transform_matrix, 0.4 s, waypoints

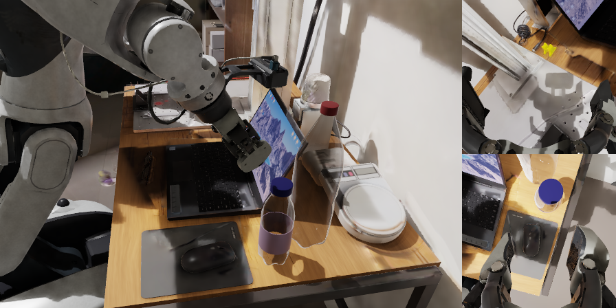R 190 -662 277, 57 -4 -82, -8 -100 0, 64. L 375 -32 201, 54 -81 -25, -78 -36 -52, 120. Camera -129 -1111 624, 45 71 -54, 86 -52 3
right matrix: 0.818 -0.081 0.569 0.190 -0.069 -0.997 -0.043 -0.662 0.571 -0.004 -0.821 0.277; gripper: 0.064
left matrix: -0.326 -0.776 0.539 0.375 -0.469 -0.362 -0.805 -0.032 0.821 -0.516 -0.246 0.201; gripper: 0.120

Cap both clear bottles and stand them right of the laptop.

done
